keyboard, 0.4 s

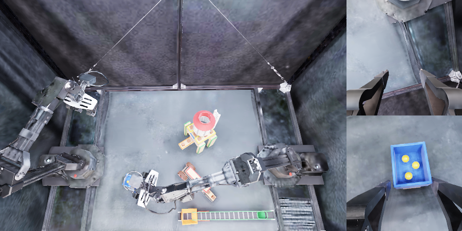R -188 1024 102, -67 70 25, 35 0 93, 58. L -383 820 374, 0 100 0, -94 0 34, 55. Camera 1056, -2 92 40, 100 2 0

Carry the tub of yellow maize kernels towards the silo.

R> f1
